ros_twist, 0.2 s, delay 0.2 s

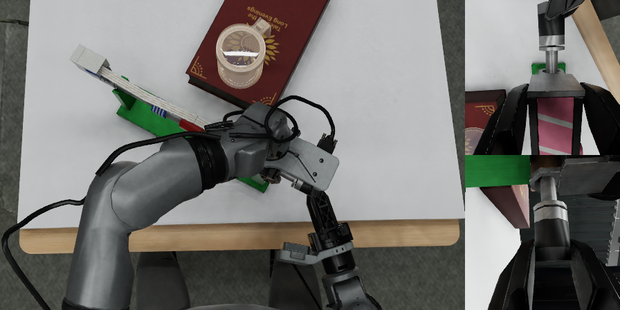R 217 -145 111, 96 26 2, -1 -4 100, 26. L 253 -91 164, -13 -22 -97, -85 53 -1, 42. Camera 125 -11 952, 18 -1 -98, -4 -100 0

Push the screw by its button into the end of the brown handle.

right_twist: {linear: {x: 0.018, y: 0.024, z: 0.001}, angular: {x: 0.00, y: 0.00, z: 0.00}}
right_gripper: {position: 0.000}
left_twist: {linear: {x: 0.000, y: 0.000, z: 0.000}, angular: {x: 0.00, y: 0.00, z: 0.00}}
left_gripper: {position: 0.039}
